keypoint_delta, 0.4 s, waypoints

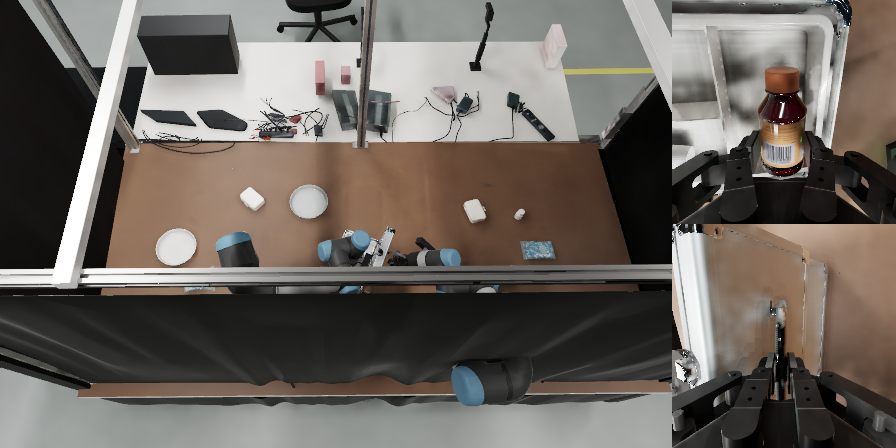R 232 1822 738, -65 72 24, 68 69 -26, 10. L 20 1927 738, -26 96 -8, -36 -18 -92, 38. Camera 2055, 0 89 45, 100 0 0

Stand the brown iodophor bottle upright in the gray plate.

R500500500507507497493493503 L491388515516504512499497474
